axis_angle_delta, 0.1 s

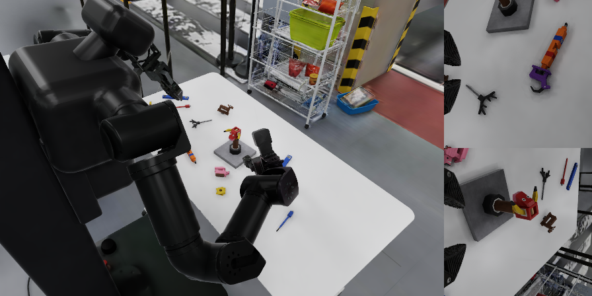R 440 -115 114, 40 76 -51, 91 -36 19, 44. L 363 265 180, 41 -30 -86, -15 91 -39, 18. Camera -163 -689 924, 45 57 -69, 79 -61 1

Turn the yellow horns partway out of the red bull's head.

right position: -0.8 6.0 -2.3; rotation: 0.80 0.05 -0.60 16.4; gripper: 4.4
left position: 1.7 -7.0 0.1; rotation: 0.42 -0.32 -0.85 16.0; gripper: 1.6
